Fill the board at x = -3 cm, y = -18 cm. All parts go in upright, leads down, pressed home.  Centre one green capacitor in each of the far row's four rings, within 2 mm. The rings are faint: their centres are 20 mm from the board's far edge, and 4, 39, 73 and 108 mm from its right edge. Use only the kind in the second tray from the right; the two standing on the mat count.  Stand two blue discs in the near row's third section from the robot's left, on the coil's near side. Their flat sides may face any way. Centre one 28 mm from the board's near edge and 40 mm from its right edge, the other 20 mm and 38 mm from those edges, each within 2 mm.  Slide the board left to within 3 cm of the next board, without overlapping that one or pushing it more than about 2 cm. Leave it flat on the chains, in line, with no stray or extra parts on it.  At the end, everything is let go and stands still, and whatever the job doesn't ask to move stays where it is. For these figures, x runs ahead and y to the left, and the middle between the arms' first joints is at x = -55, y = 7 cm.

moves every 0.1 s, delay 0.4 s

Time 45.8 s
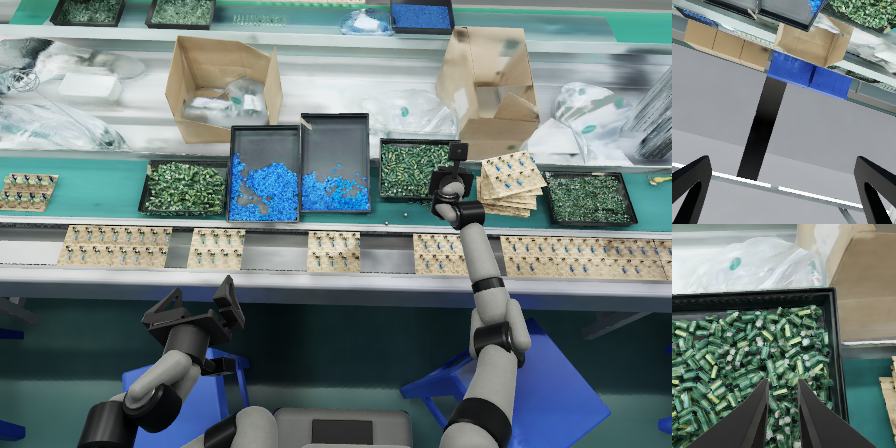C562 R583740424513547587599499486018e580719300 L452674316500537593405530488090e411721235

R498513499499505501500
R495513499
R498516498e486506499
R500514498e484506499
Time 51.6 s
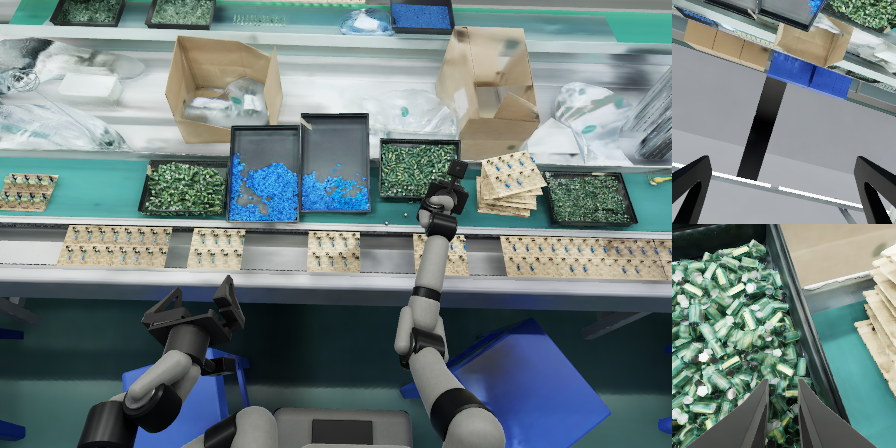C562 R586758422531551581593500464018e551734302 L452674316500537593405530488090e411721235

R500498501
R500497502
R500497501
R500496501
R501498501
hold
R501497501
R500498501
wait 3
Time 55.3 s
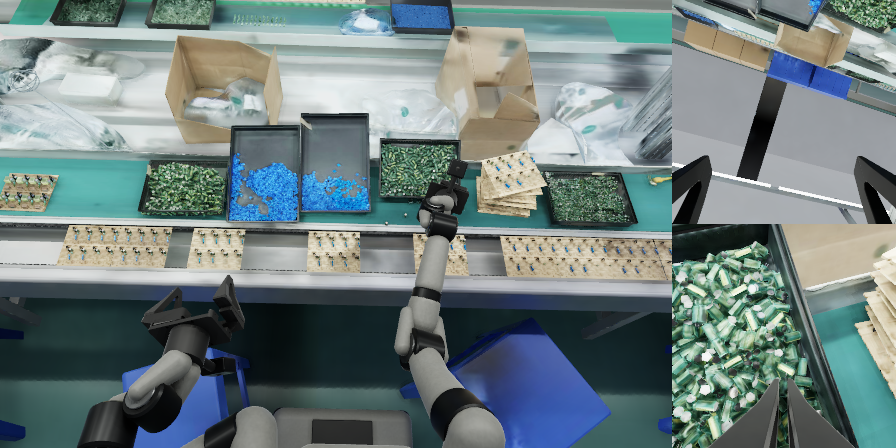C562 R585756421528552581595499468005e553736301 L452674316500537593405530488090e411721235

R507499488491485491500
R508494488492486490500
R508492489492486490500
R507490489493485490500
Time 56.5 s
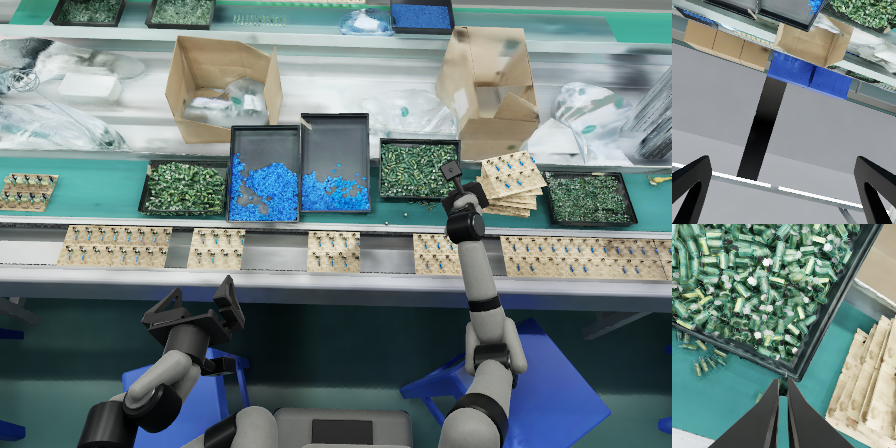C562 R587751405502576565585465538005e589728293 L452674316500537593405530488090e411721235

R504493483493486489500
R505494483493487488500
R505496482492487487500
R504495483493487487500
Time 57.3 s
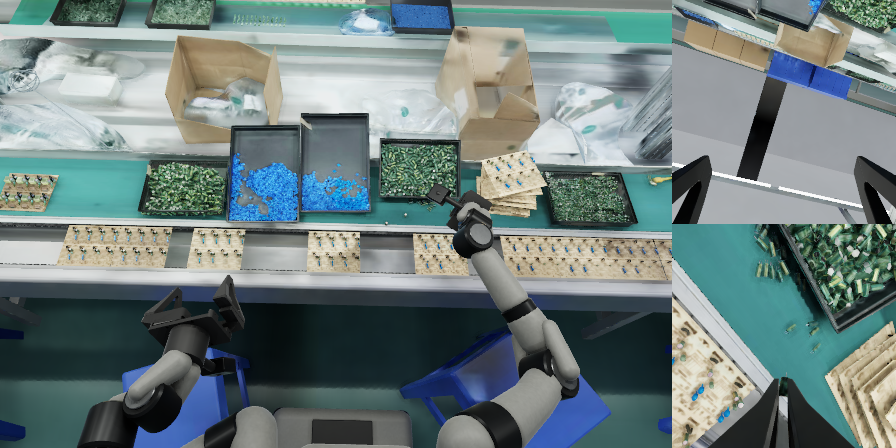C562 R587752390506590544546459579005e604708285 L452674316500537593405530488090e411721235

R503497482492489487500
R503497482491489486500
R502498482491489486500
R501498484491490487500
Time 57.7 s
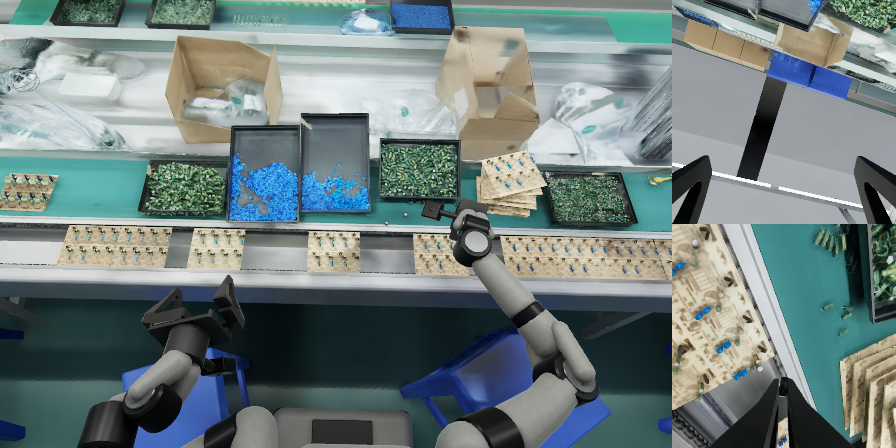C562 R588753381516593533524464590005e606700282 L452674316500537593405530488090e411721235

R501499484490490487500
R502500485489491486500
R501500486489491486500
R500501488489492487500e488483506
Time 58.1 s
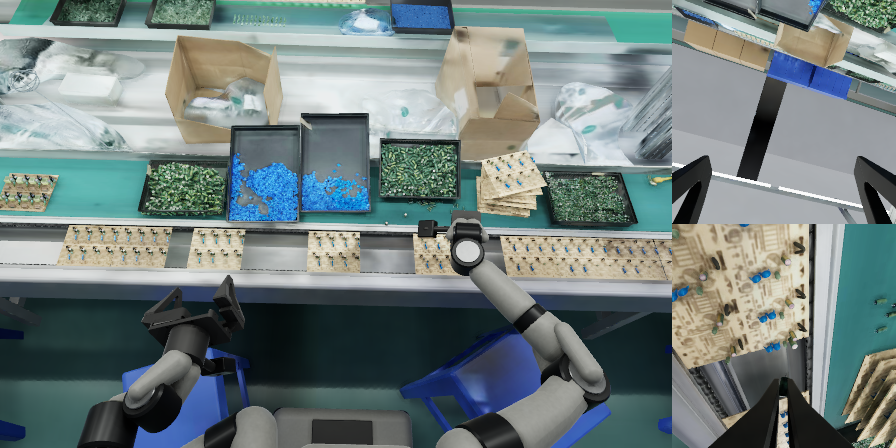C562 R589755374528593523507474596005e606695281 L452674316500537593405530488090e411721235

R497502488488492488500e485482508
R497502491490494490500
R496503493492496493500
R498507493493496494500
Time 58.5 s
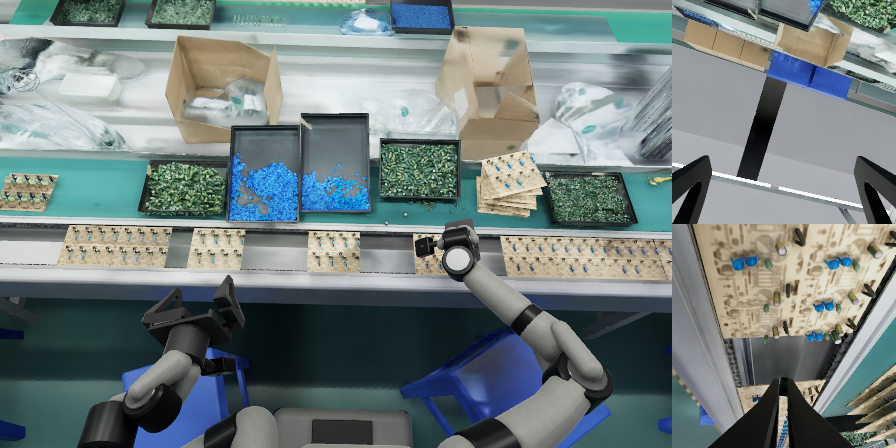C562 R590758367544589511491492599005e604691281 L452674316500537593405530488090e411721235

R499506494495497495500e488490506
R498504499498499497500e487488506
R494500505
R494500507503499501500
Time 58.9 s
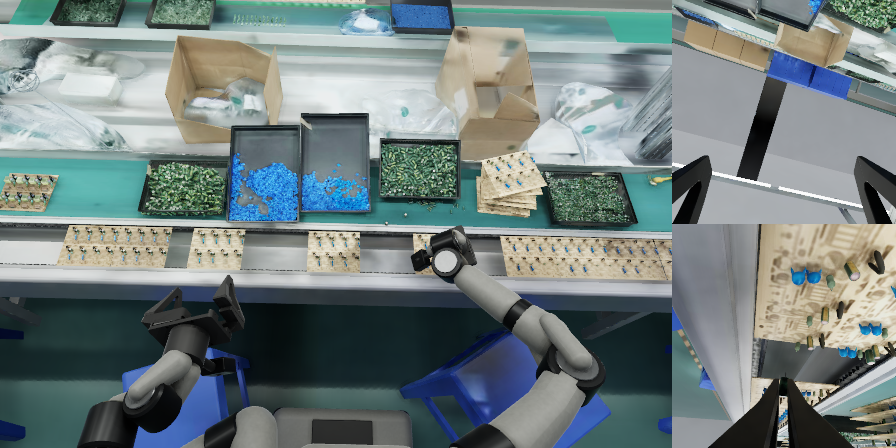C562 R590761362552585502484507598005e600687284 L452674316500537593405530488090e411721235

R496504503
R497506502e492494504
R498508501e490493505
R496501503
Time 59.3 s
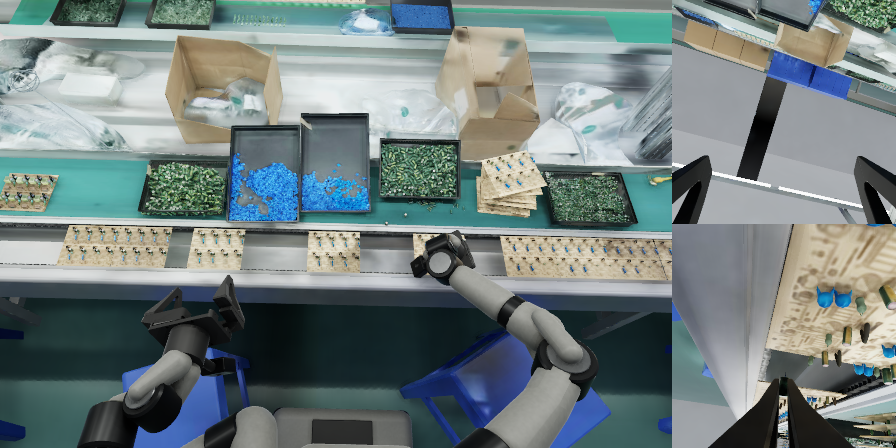C562 R590762362555583501483510598005e597685285 L452674316500537593405530488090e411721235

R494494507
R496496504
R497498503
R497498503
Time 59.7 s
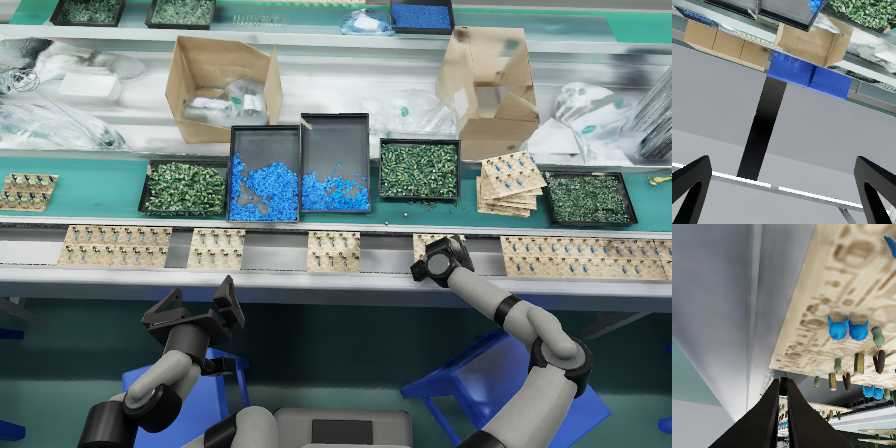C562 R591766361555583500483511598005e596685286 L452674316500537593405530488090e411721235

R497498503
R497498502
R498499502
hold
hold
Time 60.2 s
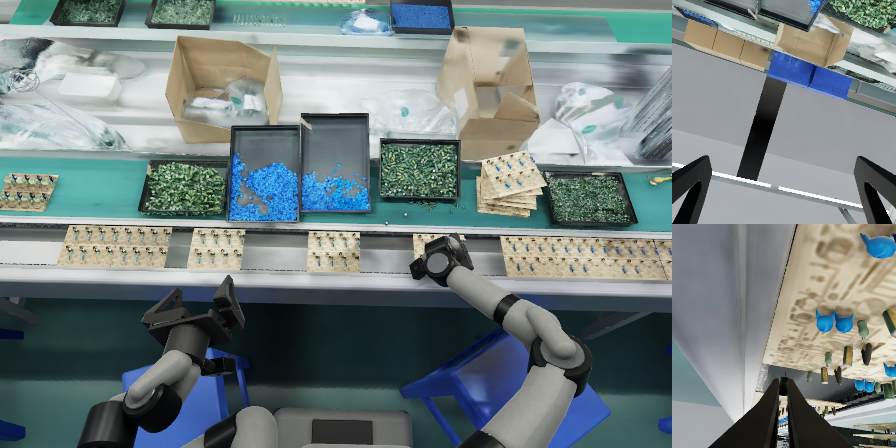C562 R590765361555583501483510598005e595684286 L452674316500537593405530488090e411721235

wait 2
R500502500
R500506500
R501508500
R501509499
R501507499e494497503
R501506499e493496503
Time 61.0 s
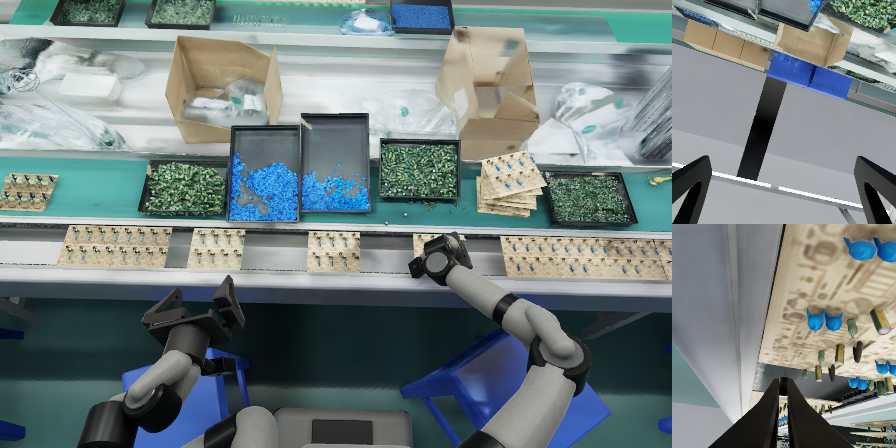C562 R590765362555584502483509598005e595684287 L452674316500537593405530488090e411721235

R500502499
hold
hold
hold
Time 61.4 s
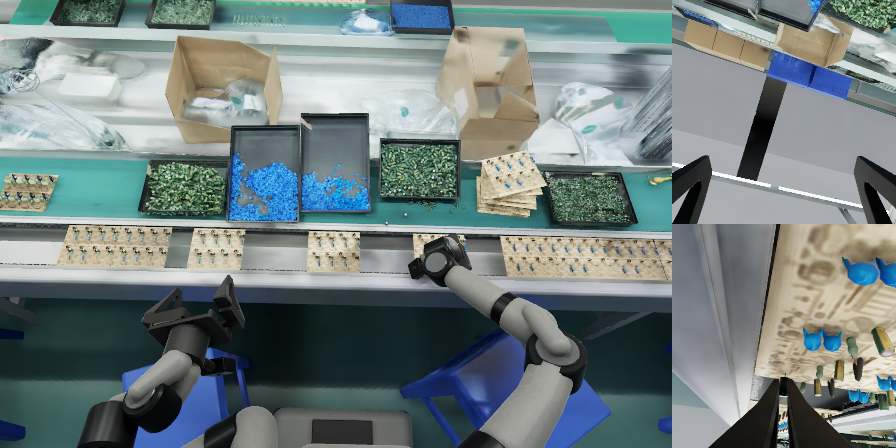C562 R590768362555584501483510598005e594684287 L452674316500537593405530488090e411721235

hold
hold
hold
hold
R500500500500500500514
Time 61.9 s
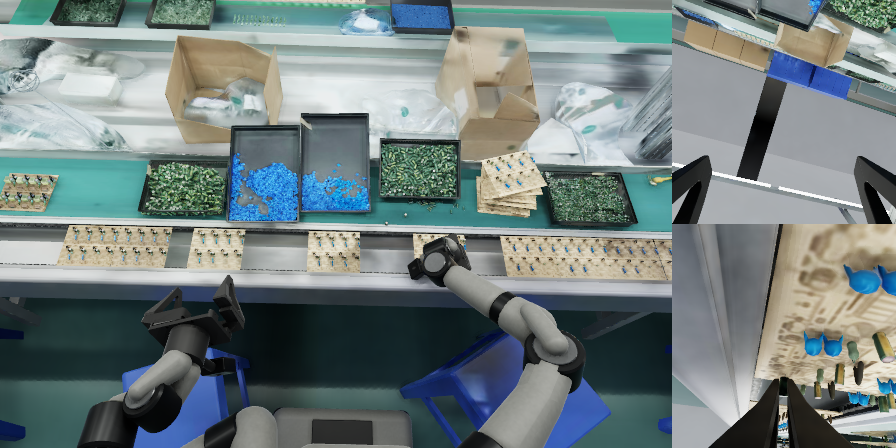C562 R590768362555584502483509598005e593684288 L452674316500537593405530488090e411721235

R500500500500500500513
R501500500500500507508
R502499500500501514500
R508497500501503517500
R510500498501503516500
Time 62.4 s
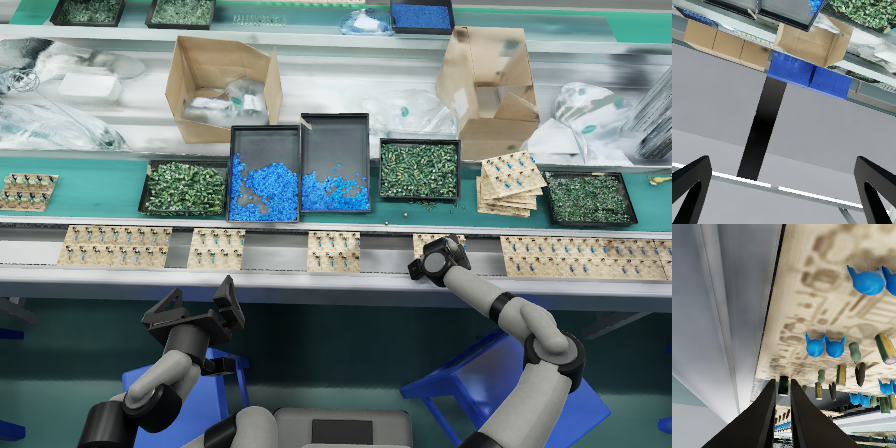C562 R590768362555584502483509598017e594684287 L452674316500537593405530488090e411721235

R506504496500501509500
R503503497500500503500
R498502499
R497501499
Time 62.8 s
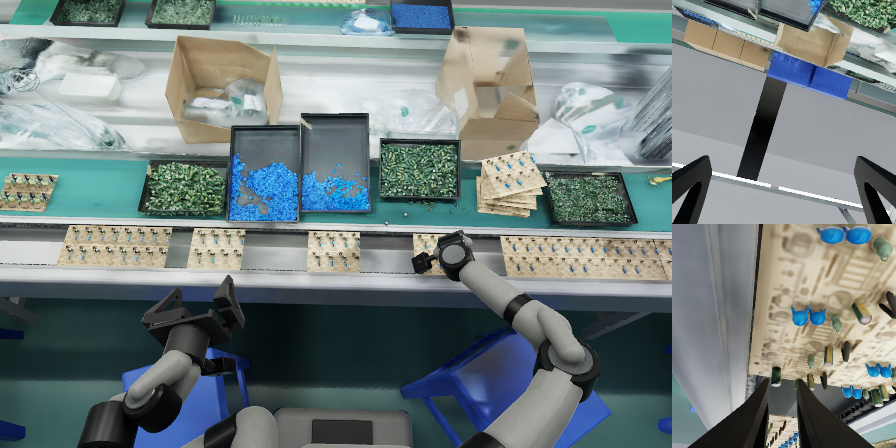C562 R591767363536593503484503599017e598683284 L452674316500537593405530488090e411721235

R498501499
R498501500
R499501500
hold
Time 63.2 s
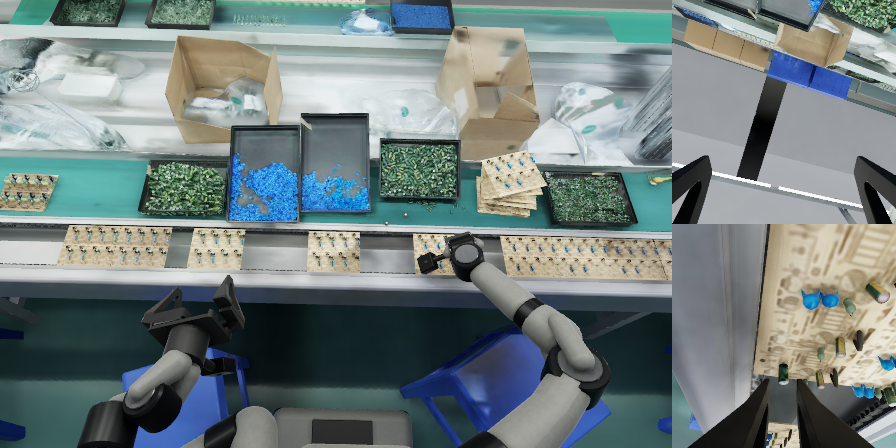C562 R592767362534594503484503599017e600683282 L452674316500537593405530488090e411721235

hold
hold
hold
R501500500500501505500
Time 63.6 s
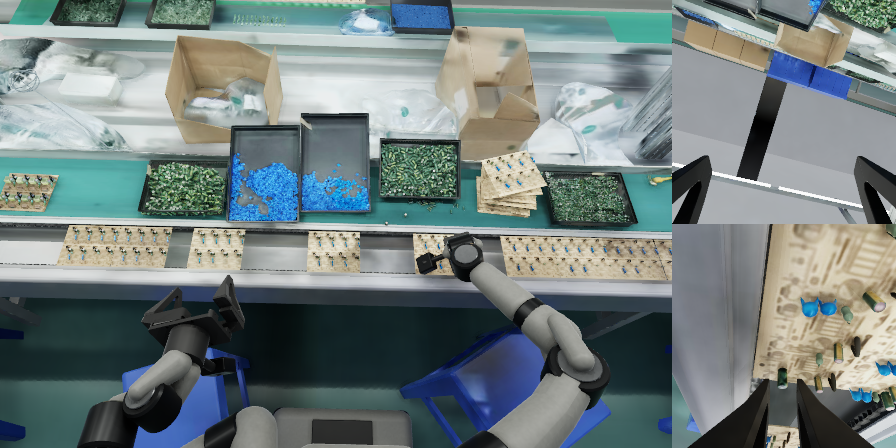C562 R591768362533594503484503599017e601683281 L452674316500537593405530488090e411721235

R500500500500501510500
R504500499500502511500
R505501498500502510500
R504501498500501506500
R504501499
R502501500
hold
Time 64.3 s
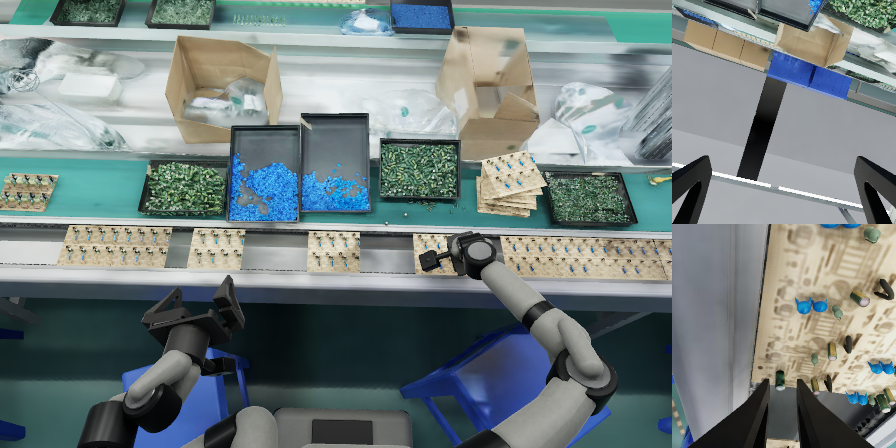C562 R590767362518598503484500599017e603684280 L452674316500537593405530488090e411721235

hold
R501500501
R502500502
R501500502
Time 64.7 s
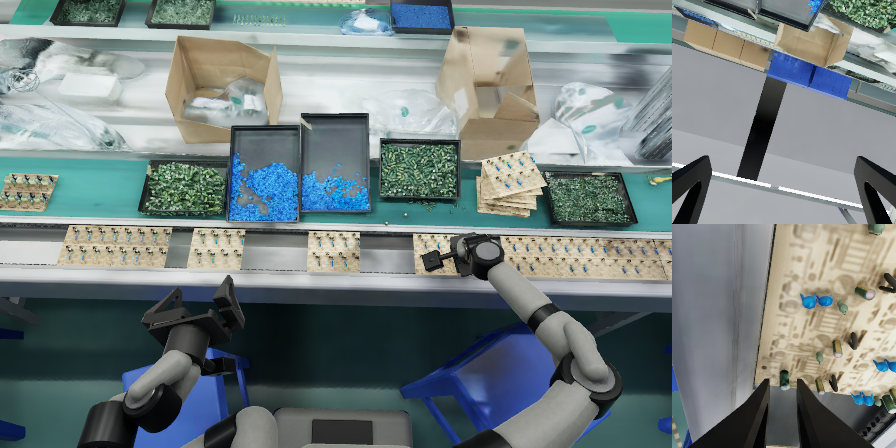C562 R591768362517598503484500599017e604684279 L452674316500537593405530488090e411721235

R501500501
hold
hold
R498500499
R497500498
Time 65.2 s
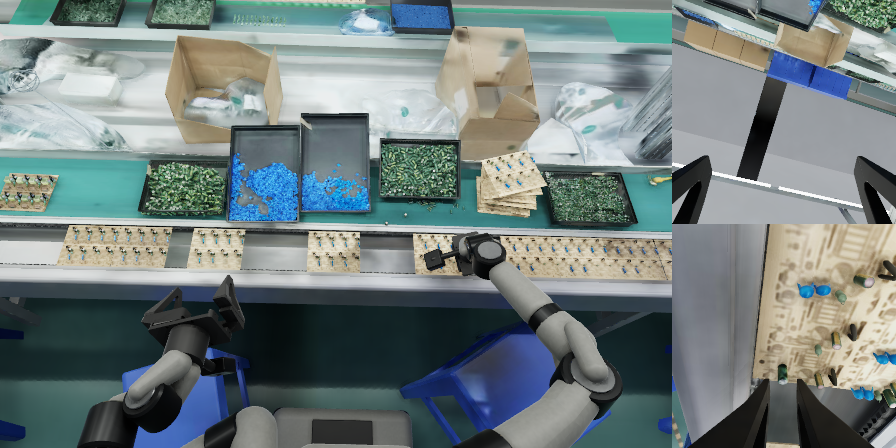C562 R592767362517598503485499599017e604684279 L452674316500537593405530488090e411721235

R497500499
R498500499
R498500499
R498500499
R498500499
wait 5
R500499500500500500495
R500499500500500500495
R500500500500500500494
R500500500500500500495
R500500500500500500495
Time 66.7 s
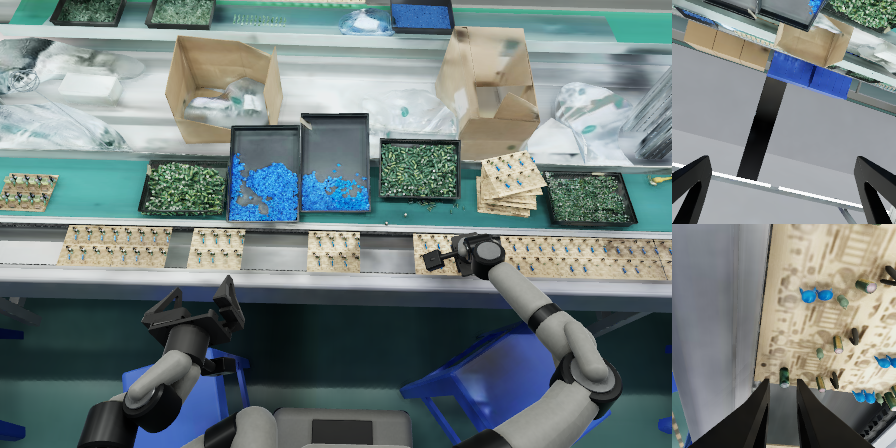C562 R591768362517599503485500599015e604684279 L452674316500537593405530488090e411721235

R500500500500500500495
hold
hold
hold
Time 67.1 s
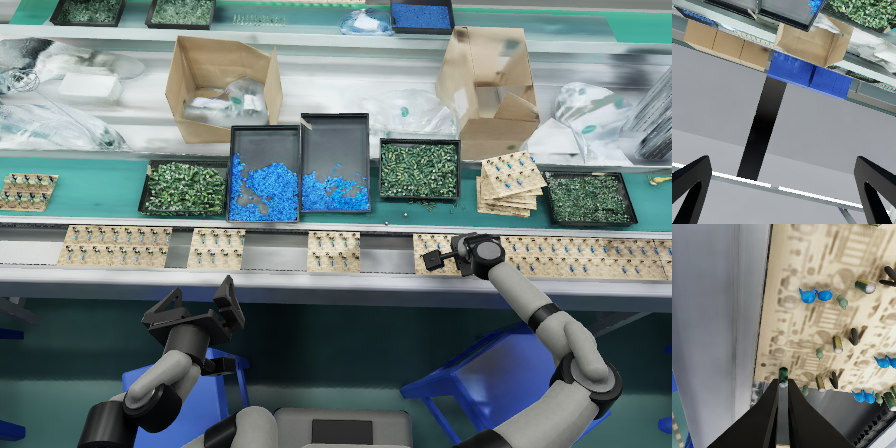C562 R591768362517599503485500599005e604684279 L452674316500537593405530488090e411721235

R499491503500501499506
R499483506501502499500
R495478518501504497500
R493479527502507496500
R489482530503506496500
R490492527502505495500
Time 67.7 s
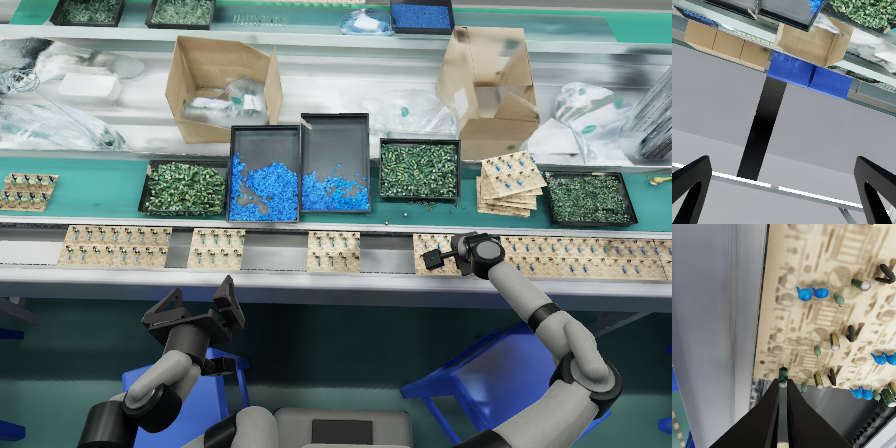C562 R591765363518598503486499599005e602683280 L452674316500537593405530488090e411721235

R494499524501505495500
R494503520501504496500
R495505515501503498500
R498505511500503498500
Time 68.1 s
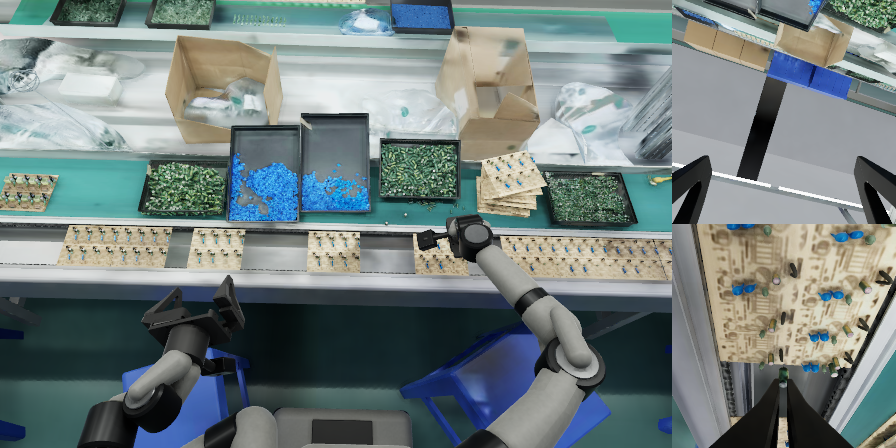C562 R588759373523597504495497600005e597684286 L452674316500537593405530488090e411721235

R500503509500503498500
R500502507
R500505503
R503507500
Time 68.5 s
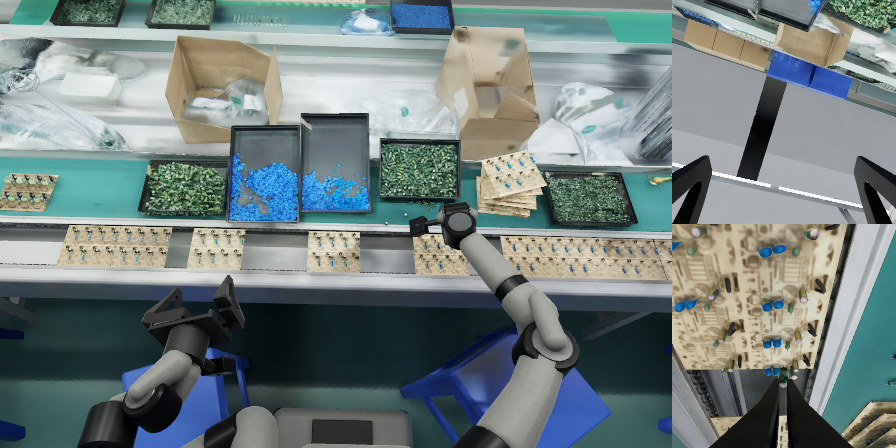C562 R585760380527596505499495600005e591687292 L452674316500537593405530488090e411721235

R504508500
R504507501
R503506501
R502503502
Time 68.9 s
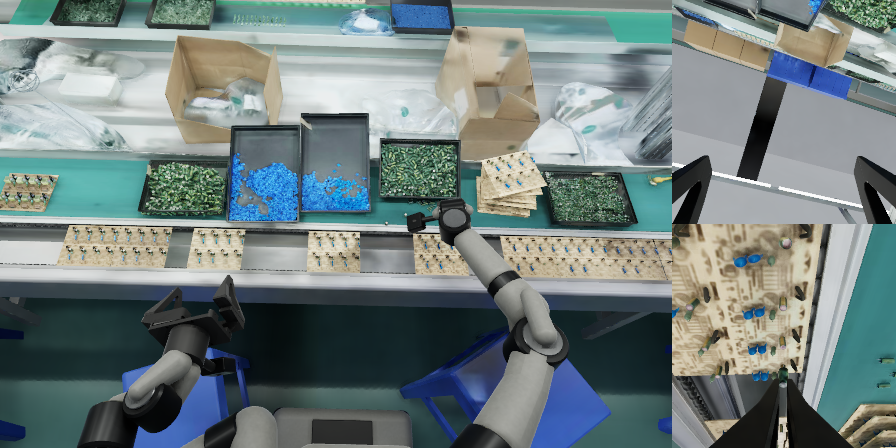C562 R584761382527596504501495600005e589688294 L452674316500537593405530488090e411721235

R503501502e496498501
R503500502e496498501
R502499502
R501498503
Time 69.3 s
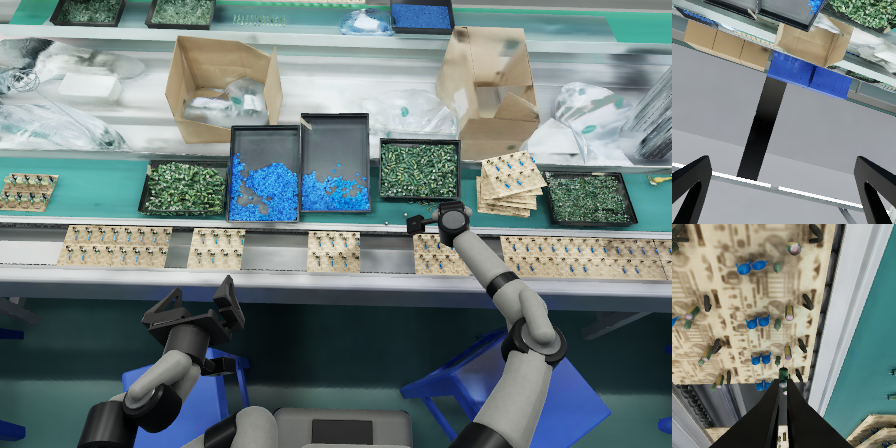C562 R584763381527596503501496600005e589689294 L452674316500537593405530488090e411721235

hold
hold
hold
hold
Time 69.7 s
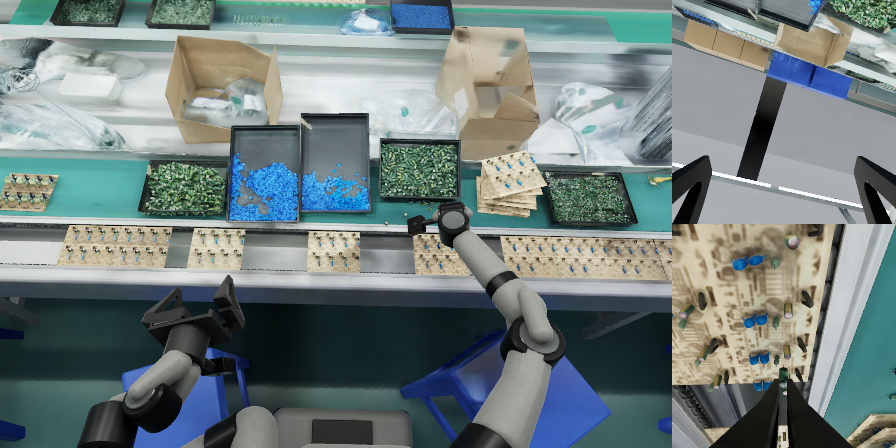C562 R585763382528596504501496600005e588689294 L452674316500537593405530488090e411721235

hold
hold
R502501500498501503500
R504502501495501506500
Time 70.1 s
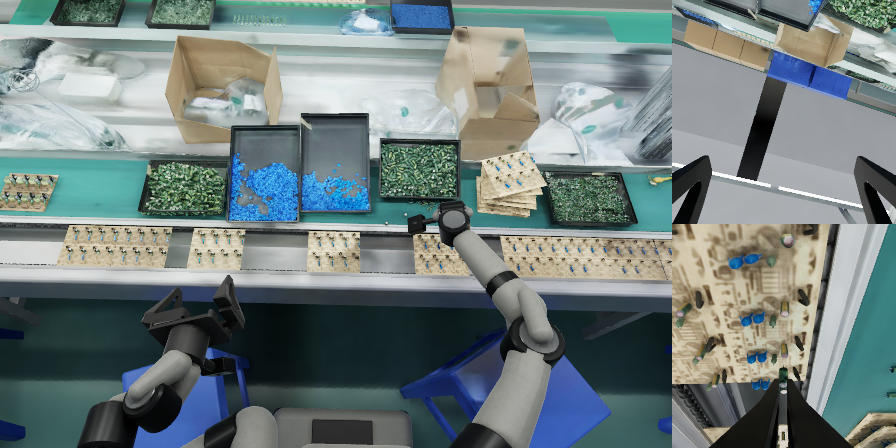C562 R585763382527596504501496600005e588689295 L452674316500537593405530488090e411721235

R504506500496501505500
R501512495497501502500
R497514495
R497508497
R497507498
R499509498
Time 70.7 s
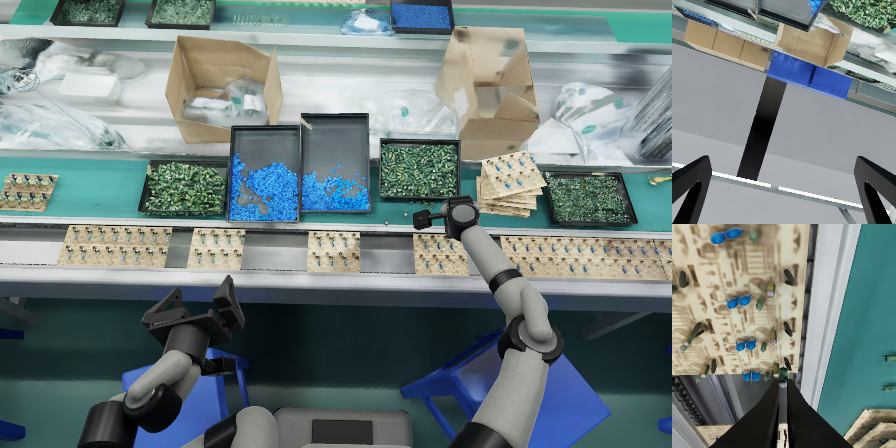C562 R588764383524597501502498600005e587689295 L452674316500537593405530488090e411721235

R499508498
R499507498
R500505498
R500504498
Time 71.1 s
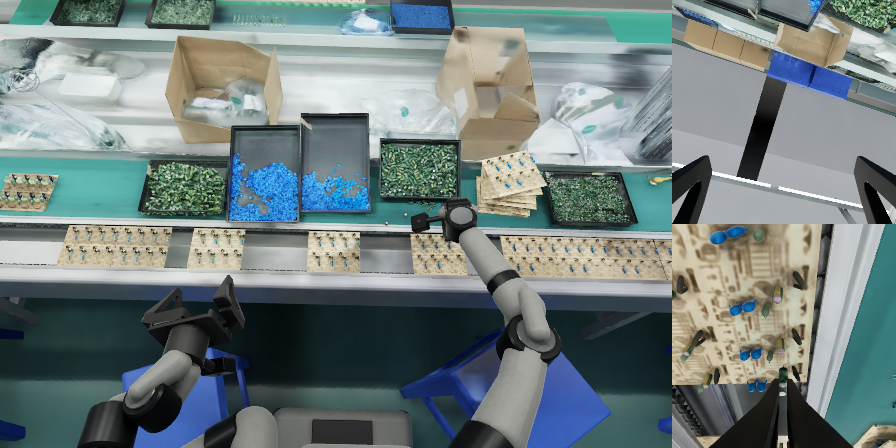C562 R587766383523597501502498600005e587691296 L452674316500537593405530488090e411721235

R501503498
R500503498
R500503498
R501503498
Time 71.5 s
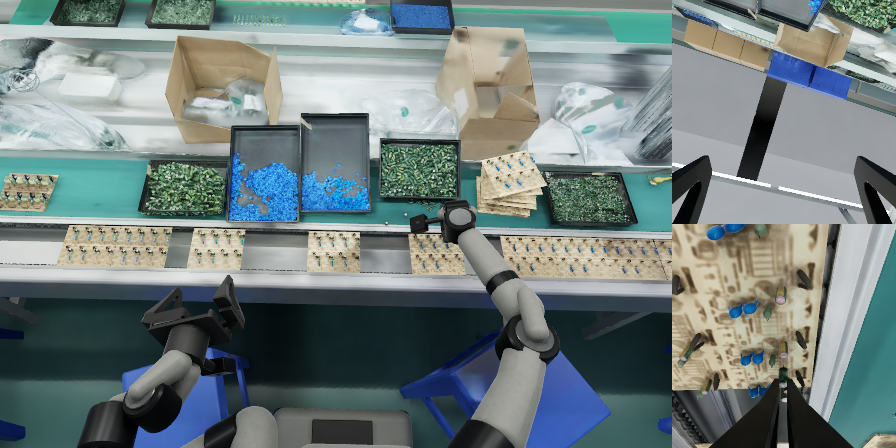C562 R586767383523597501502499600005e587691296 L452674316500537593405530488090e411721235

R501502499
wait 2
R501495500
R500490500
R499485500
R499482500
R500486500
R501493499
R500497498
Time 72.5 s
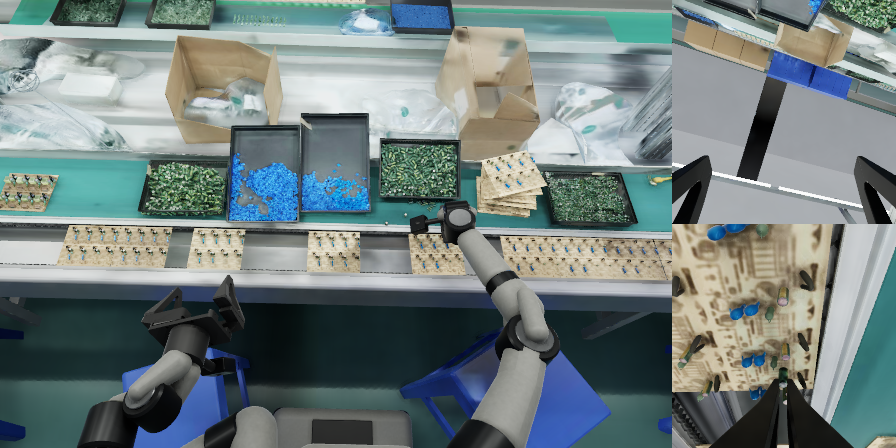C562 R586765383523597501502499600005e587691296 L452674316500537593405530488090e411721235

R500497498
R500497498
R500497498
R500497500
